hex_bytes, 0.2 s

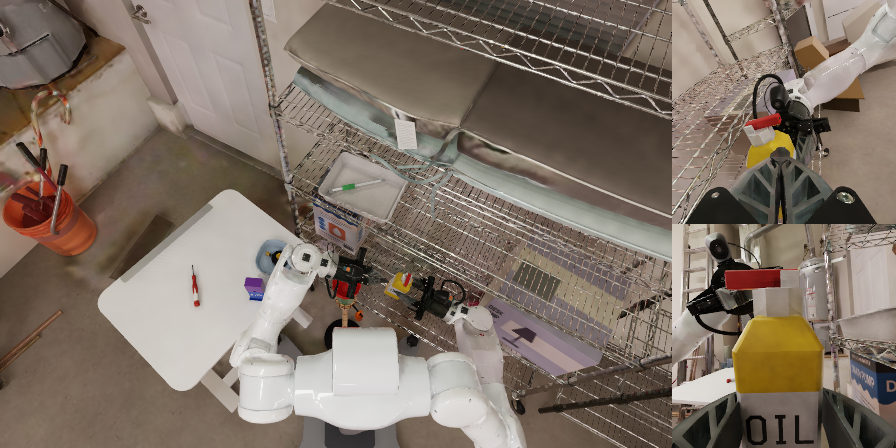R 184 1148 419, -90 -19 40, 40 7 92, 46. L 129 1067 403, 91 38 -15, -29 34 -90, 0. Camera 1297, -1 87 49, 100 1 0

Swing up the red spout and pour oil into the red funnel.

800800800800800800FFF8277C88077E883B7B2FFF
